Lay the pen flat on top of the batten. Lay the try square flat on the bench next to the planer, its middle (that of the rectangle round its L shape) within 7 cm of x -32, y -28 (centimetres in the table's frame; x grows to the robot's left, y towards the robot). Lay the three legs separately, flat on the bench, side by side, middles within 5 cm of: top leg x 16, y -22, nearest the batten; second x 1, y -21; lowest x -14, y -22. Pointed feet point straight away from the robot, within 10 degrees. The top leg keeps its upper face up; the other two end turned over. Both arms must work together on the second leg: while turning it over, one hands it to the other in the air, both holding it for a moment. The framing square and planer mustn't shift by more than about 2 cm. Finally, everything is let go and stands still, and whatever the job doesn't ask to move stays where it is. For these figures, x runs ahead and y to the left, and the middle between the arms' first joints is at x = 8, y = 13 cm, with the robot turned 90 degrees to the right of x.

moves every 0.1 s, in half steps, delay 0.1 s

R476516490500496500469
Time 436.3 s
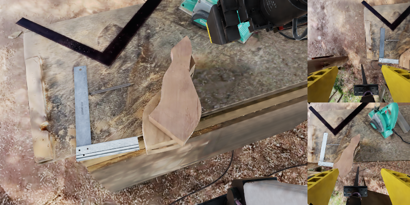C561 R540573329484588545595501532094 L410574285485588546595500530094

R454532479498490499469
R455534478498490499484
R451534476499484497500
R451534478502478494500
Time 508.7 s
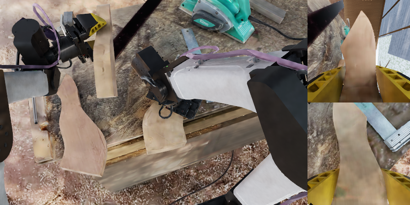C561 R518644333520589541589501455085 L471611366584500555499400500062

R501500498498498499460
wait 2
R501478498
R500456500500500500490
R500440504506500513490
R499424508508498527490
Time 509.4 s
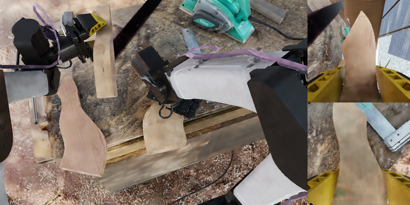C561 R518644332521589540589500455085 L471611366584500555499400500062

R494420515515498543490
R483426521520496551490
R474436522521492554490
R465442527524490557490
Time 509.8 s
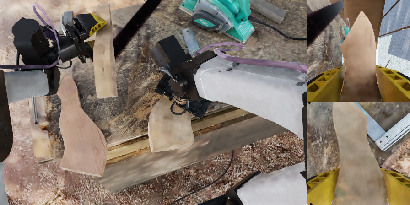C561 R522637331509591540587513452085 L471611366584500555499400500062

R462436536527490561490
R458428546530490564490
R455422553534490565490 L479484487497498512490
R452418554538488567490 L457468474495496522490
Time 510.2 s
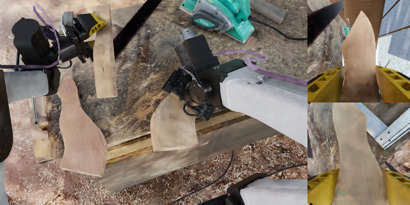C561 R524636330489590542581532451085 L471611366584500555500400501062

R450424549535488553490 L461466473494496519490
R452420550537488554490 L457446461497496529490
R452414554539488559490 L465444449496498537490
R456408556540488566490 L476460436488498545490
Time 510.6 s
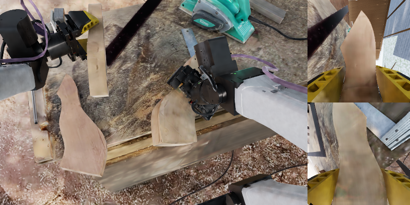C561 R523635332473585546572549452085 L466608364582510557510401503062

R461400560542490567490 L481470430486496550490
R454392559545488570490 L489482425485496552490
R453388559547486571490 L497492421485496554490
R453386557549486571490 L507502419483498553490
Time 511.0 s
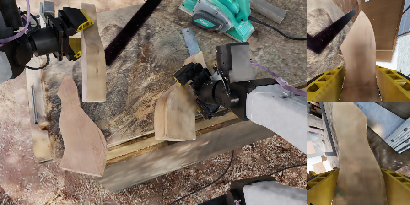C561 R524634334456574551557567452085 L463603357575532558533406509062

R456382556549484571490 L514510417483498553490
R457382554550484570490 L523520421483500553490
R460384551550484570490 L524528424485498554490
R463380548550482568490 L521542431483496553490
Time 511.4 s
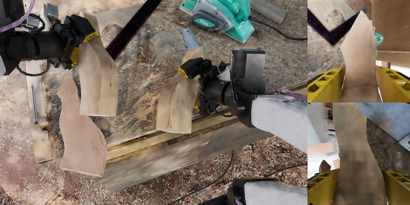C561 R523631338443559557538581455085 L465604349564551557553417516062

R467376545552482569490 L517556436483494553490
R471366544554482565490 L514564443480494555490
R474358543557482562490 L510568448480492555490
R474364533555480546490 L507566455482492555490
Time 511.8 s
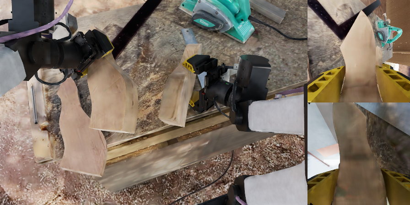C561 R522628343431536563509591459085 L471612342545572553574437523062

R476374523553480530490 L505568461482492555490
R477386510547480517490 L503574467482492555490
R479404504541482510490 L499584471479490556490
R481418503536484508490 L496590477477490557490
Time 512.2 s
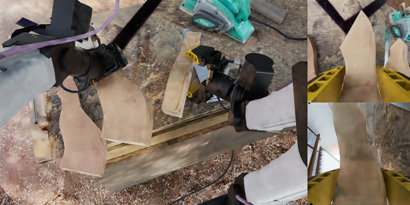C561 R521622346426521564497594467085 L475619338524583551586458528062

R483422504535486505490 L493582480479490558490
R486428503533488503490 L492574484482490555490
R489436506532490502490 L487564484485492548490
R494444509528494500490 L481556484487492542490
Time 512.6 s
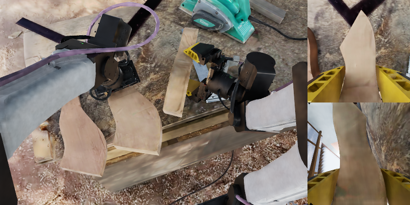C561 R520618345423516562496595471085 L479632338502590544593482533062

R498458510522498500490 L475550481487494532490
R501474507513500499490 L475542481490496524490
R502488505507502499490 L477534482491498518490
R503500503 L481532484492500514490
